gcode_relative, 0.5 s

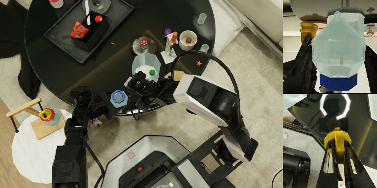R 363 -175 77, 26 10 -96, 32 -95 -1, 8. L 421 -88 95, 1 -82 -58, 100 2 0, 66. Camera 167 -18 992, 23 -17 -96, -59 -81 0

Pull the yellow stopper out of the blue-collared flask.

T1 G91 G1 X-2.4 Y-7.2 Z-22.0 A-1.0 B0.3 C2.5 S0.0
T2 G91 G1 X0.3 Y-0.5 Z-0.6 A0.0 B0.0 C0.0 S51.5
